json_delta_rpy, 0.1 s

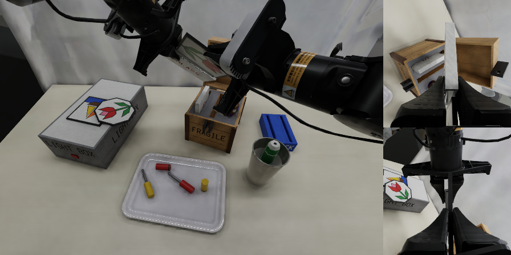R 323 -57 348, 72 68 -16, 60 -49 63, 5. L 420 17 308, 55 -34 -76, 60 -47 65, 12. Camera 20 -22 492, 68 0 -73, 2 -100 1

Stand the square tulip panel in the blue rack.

{"right": {"position": {"x": 9.7, "y": -11.4, "z": -4.2}, "rotation": {"roll": 1.4, "pitch": 2.3, "yaw": -3.4}, "grip": 0.00}, "left": {"position": {"x": 0.3, "y": -2.1, "z": 1.4}, "rotation": {"roll": -0.4, "pitch": -0.4, "yaw": 0.0}, "grip": 0.00}}
